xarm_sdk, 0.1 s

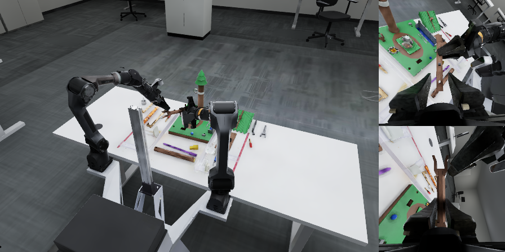R 327 14 199, 38 86 -33, 27 24 93, 17. L 288 84 229, 22 -64 -73, -65 -65 38, 38. Camera -614 -423 926, 72 31 -62, 38 -92 -1
right.set_servo_cartesian([327.3, 13.6, 198.9, 109.6, -8.4, 153.1])
right.set_gripper_position(148)
left.set_servo_cartesian([288.4, 84.4, 229.4, 152.8, -34.5, -28.7])
left.set_gripper_position(327)

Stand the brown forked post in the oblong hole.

right.set_servo_cartesian([327.3, 13.7, 199.0, 109.5, -8.4, 153.1])
right.set_gripper_position(0)
left.set_servo_cartesian([290.7, 79.0, 224.4, 152.6, -34.7, -28.5])
left.set_gripper_position(322)
